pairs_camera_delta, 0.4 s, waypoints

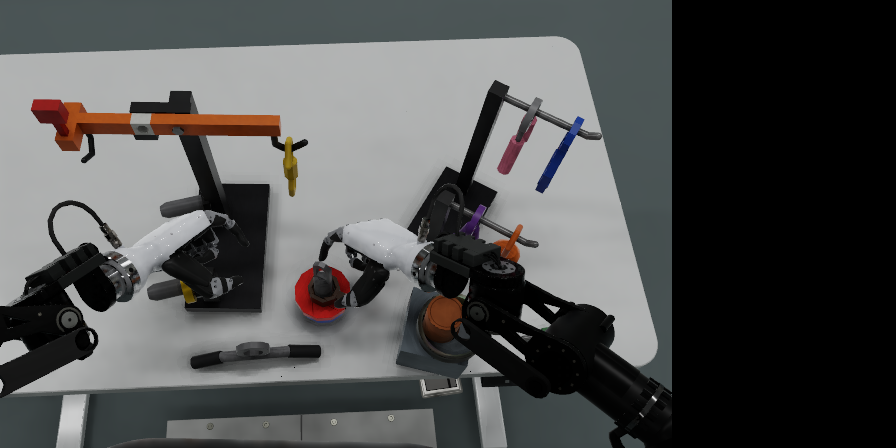R -5 77 863, -82 47 33, -32 -85 42, 62, tips -69 103 189, -73 183 203, -73 119 151, -92 124 140, -112 128 130. L -122 49 812, 91 26 33, 5 -84 54, 46, tips 49 108 185, 51 188 195, 53 127 144, 74 131 135, 95 135 126. Camera 894, 0 -44 -90

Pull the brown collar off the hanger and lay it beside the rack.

R: position x=-10 y=+13 z=+18 rotation rx=-0.1 ry=-0.5 rz=-0.5 grip=-43 thumb thumb_x=+1 thumb_y=+6 thumb_z=-2 index index_x=-2 index_y=-11 index_z=+1 | L: position x=+0 y=+0 z=+1 rotation rx=+0.0 ry=+0.0 rz=+0.1 grip=+7 thumb thumb_x=+0 thumb_y=+0 thumb_z=+0 index index_x=+0 index_y=+0 index_z=+0 ring ring_x=+0 ring_y=+0 ring_z=+0
